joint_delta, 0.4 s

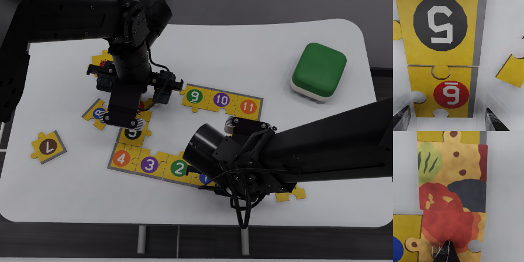R joints 57 111 47 -17 17 65, 213 -72 14, 29 -3 -96, -20 -98 -3, 0. L joints -27 132 89 -44 -3 165, 382 110 17, 3 1 -100, 21 98 2, 63. Camera -12 10 711, 42 -2 -91, 0 -100 2

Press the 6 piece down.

R495510490504487502500 L494464453502512494460
